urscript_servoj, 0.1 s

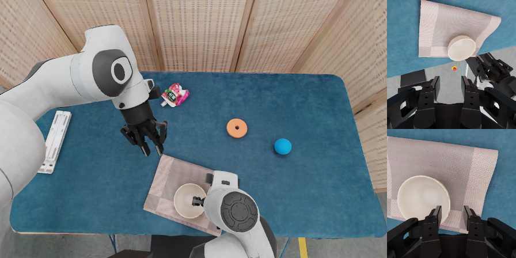R joints 36 -14 -4 -171 4 164 -11, 292 -58 117, 9 9 -99, -8 -99 -10, 34. L joints 8 8 -14 -116 -18 90 -43, 418 126 262, -56 -28 -78, 4 -95 31, 34. Camera 249 -6 873, 37 3 -93, 8 -100 0
servoj([0.6343, -0.2458, -0.0641, -2.9813, 0.0692, 2.8580, -0.1928]) # right
rq_move(153) # right
servoj([0.1461, 0.1416, -0.2498, -2.0245, -0.3105, 1.5711, -0.7490]) # left
rq_move(154) # left

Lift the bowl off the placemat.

servoj([0.6832, -0.2061, -0.0961, -2.9716, 0.1072, 2.8977, -0.2778]) # right
rq_move(154) # right
servoj([0.1458, 0.1417, -0.2496, -2.0233, -0.3105, 1.5690, -0.7490]) # left
rq_move(153) # left
